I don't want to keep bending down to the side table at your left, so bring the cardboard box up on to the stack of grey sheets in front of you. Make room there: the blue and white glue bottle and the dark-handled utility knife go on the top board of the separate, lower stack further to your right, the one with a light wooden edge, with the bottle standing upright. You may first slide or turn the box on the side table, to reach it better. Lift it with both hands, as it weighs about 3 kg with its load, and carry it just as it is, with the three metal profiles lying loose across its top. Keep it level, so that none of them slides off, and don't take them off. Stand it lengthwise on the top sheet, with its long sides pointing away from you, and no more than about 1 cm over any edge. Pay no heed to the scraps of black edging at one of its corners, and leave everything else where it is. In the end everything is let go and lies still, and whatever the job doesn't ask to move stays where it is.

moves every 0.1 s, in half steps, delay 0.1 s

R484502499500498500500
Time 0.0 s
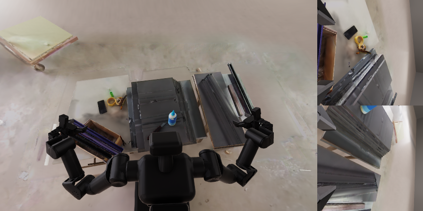C560 R639768378457559568586503551106e618776284 L369767367536558573590498457107e393770268

R467504500500496500500
R437512501502490502500
R415518499502488502500e488510467
R387522498504484503500e485512461
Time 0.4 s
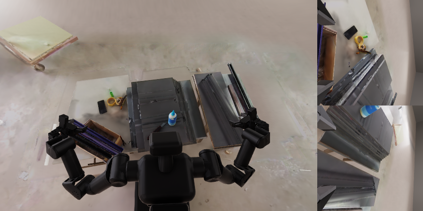C560 R627769378453557567583503556106e615778282 L369767367536558573590498457107e393770268

R373526494502482500500
R365526496502480502500
R362524498502480502500
R362524498504480503500
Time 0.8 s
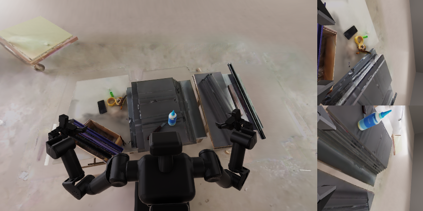C560 R605773378445556562576502565106e611782278 L369767367536558573590498457107e393770268

R362524498504480503500
R362524498504482503500e468520496
R361522495504480503500
R361522493501478504500
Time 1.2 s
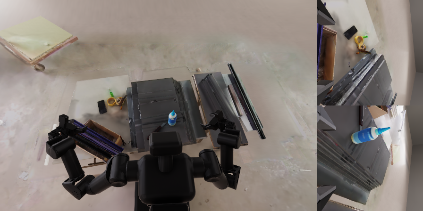C560 R574778378436553556566500575106e603787278 L369767367536558573590498457107e393770268

R363522496503480505500
R381516497504482503500
R395514496502484502500
R429508500502490502500
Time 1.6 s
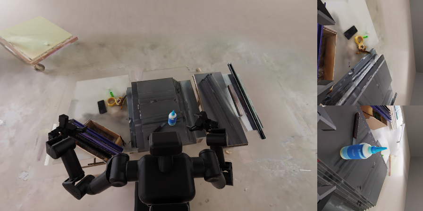C560 R552782378429551549557500582106e598789279 L369767367536558573590498457107e393770268

R451504499502492502500
R478502500
R492500501
hold
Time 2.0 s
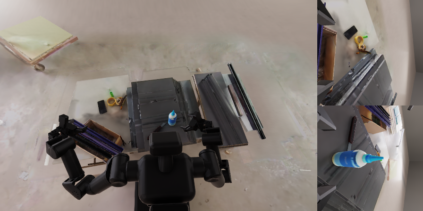C560 R544783377427550546554500584106e596791281 L369767367536558573590498457107e393770268

hold
R486508510
R473518517
R450532530500500500491
R436542539500500500491
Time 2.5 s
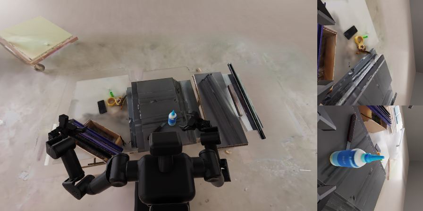C560 R539787381428550548555499584105e594792284 L369767367536558573590498457107e393770268

R428544540500498502488
R428544542500498502493
R444534531500498502494
R462522522
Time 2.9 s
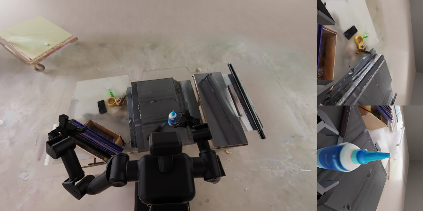C560 R526796389427550547554500584092e588794289 L369767367536558573590498457107e393770268

R482508511500500500460
R493502503500500500460e507498507
R498498502500500500460e509496504
R500498500500498498460
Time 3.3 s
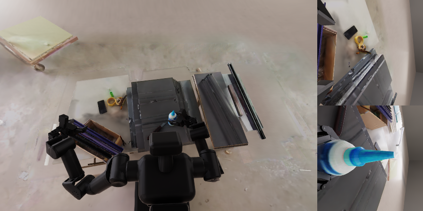C560 R523797391427550547554501584059e587794291 L369767367536558573590498457107e393770268

R500498500500498498460
R500498500500500500460
R500498500500500500460
hold
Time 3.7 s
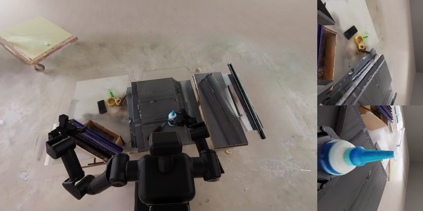C560 R523797391427550546554500584059e587794292 L369767367536558573590498457107e393770268

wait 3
R504482501
R506466501500502500490
R525436507502506500490
R543416510502508500490
R590436520504526499490
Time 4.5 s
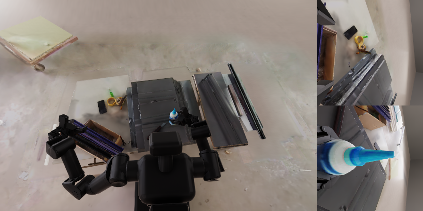C560 R528787391429551548557502582059e589793294 L369767367536558573590498457107e393770268

R626466524504542499490
R644496522500546500490
R643504517500544502490
R647508518500544500490
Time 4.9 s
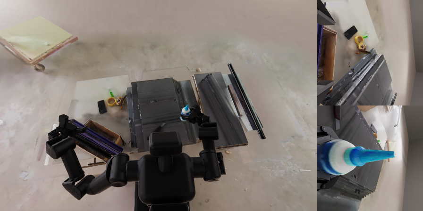C560 R555783396447550568579500562059e590793292 L369767367536558573590498457107e393770268

R645508518500542500490
R644514522500544502490
R644518526500546502490
R641524529500546502490
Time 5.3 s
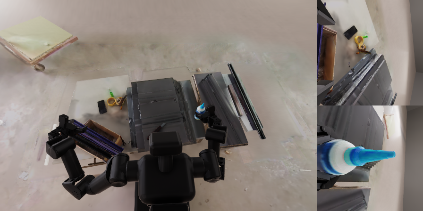C560 R585785400470550581594500534059e588794290 L369767367536558573590498457107e393770268

R638524533500548500490
R631534538500536500490
R624540544500522502490e522490526
R625556549500520502490e529486530
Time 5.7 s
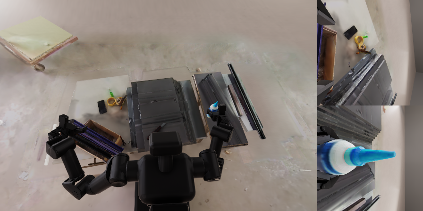C560 R612792408492550586600500509059e587793294 L369767367536558573590498457107e393770268

R625558553500520500490
R614568557498520502490
R609568560500520500490
R598570556500518500490
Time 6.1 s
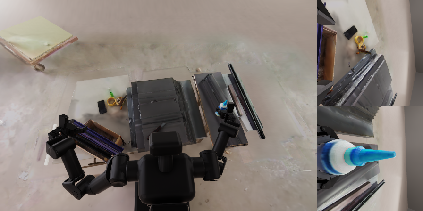C560 R636805420505550587600499495059e591790303 L369767367536558573590498457107e393770268

R589576550500518502490
R557578533500512502490
R531584518
R513574506e515492507
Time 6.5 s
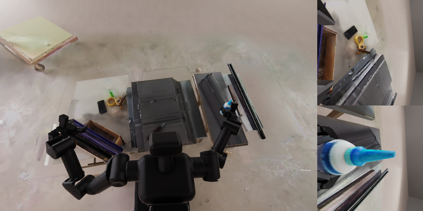C560 R648821427512550586599499487059e593787310 L369767367536558573590498457107e393770268

R506560501e512494500
R502538498
R498530498
R500518500
